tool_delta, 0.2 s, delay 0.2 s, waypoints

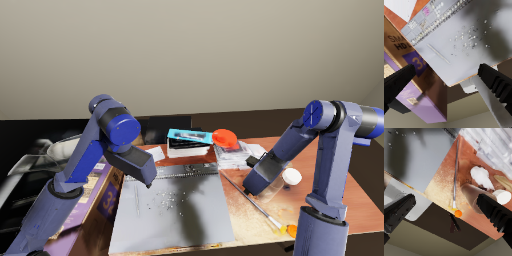R 195 468 231, -6 100 7, 75 0 66, 82. L -168 488 251, 0 100 0, 88 0 -47, 82. Base. Camera 654, 0 72 70, 100 -1 0

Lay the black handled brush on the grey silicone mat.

R500500501500500500500 L500500500500500500500 B509502498
